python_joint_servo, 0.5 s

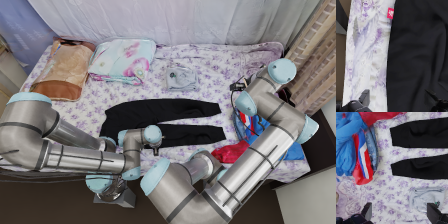R joints 44 -127 110 -94 -69 -42, 373 -357 422, 49 0 -87, 0 100 0, 88. L joints 9 -109 147 -129 -75 2, 241 62 63, 25 3 -97, 96 11 26, 88. Camera -190 -33 1071, 55 3 -83, 4 -100 -1
right.servo_j([0.773, -2.224, 1.925, -1.649, -1.207, -0.732])
right.gripper.move(0.088)
left.servo_j([0.156, -1.895, 2.574, -2.260, -1.312, 0.041])
left.gripper.move(0.088)

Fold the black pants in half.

left.servo_j([0.154, -1.844, 2.603, -2.340, -1.311, 0.041])
left.gripper.move(0.048)
